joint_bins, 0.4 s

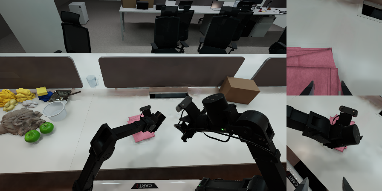R joints 40 71 115 -88 -3 -5, 193 -138 401, 48 50 -72, 72 -69 0, 39. L joints -51 124 98 -28 -46 -56, 425 -24 109, 78 14 -61, 29 -95 14, 30. Camera -98 27 856, 70 -3 -71, -2 -100 3

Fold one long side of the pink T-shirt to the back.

128 128 128 128 128 128 108 127 137 132 133 123 122 87
